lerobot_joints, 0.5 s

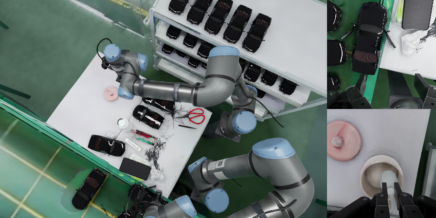R joints -80 -124 -75 -70 90 9, 723 -213 125, 0 0 -100, 0 -100 0, 13. L joints -40 -60 -126 -84 90 42, 277 334 233, 0 0 -100, 12 -99 0, 74. Camera 352 75 1212, 7 -18 -98, -92 -40 0
{"right_j1.pos": -79.6, "right_j2.pos": -124.5, "right_j3.pos": -74.8, "right_j4.pos": -70.5, "right_j5.pos": 90.1, "right_j6.pos": 9.4, "right_grip.pos": 15, "left_j1.pos": -40.1, "left_j2.pos": -59.6, "left_j3.pos": -126.0, "left_j4.pos": -84.3, "left_j5.pos": 90.1, "left_j6.pos": 41.7, "left_grip.pos": 85}

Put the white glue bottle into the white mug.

{"right_j1.pos": -79.6, "right_j2.pos": -126.1, "right_j3.pos": -77.2, "right_j4.pos": -66.4, "right_j5.pos": 90.1, "right_j6.pos": 9.4, "right_grip.pos": 0, "left_j1.pos": -40.1, "left_j2.pos": -59.6, "left_j3.pos": -126.0, "left_j4.pos": -84.3, "left_j5.pos": 90.1, "left_j6.pos": 41.7, "left_grip.pos": 85}
